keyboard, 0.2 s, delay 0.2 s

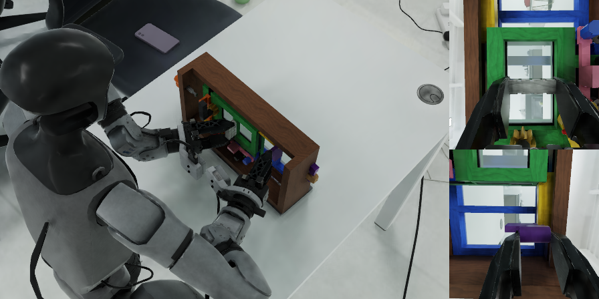R 84 911 571, 46 1 89, -2 -100 2, 28. L 9 945 663, 98 -1 20, 1 100 1, 42. Camera 1054, 0 84 55, 100 0 0

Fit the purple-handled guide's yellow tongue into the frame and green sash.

R> a3 w4 q4 x7 L> x42
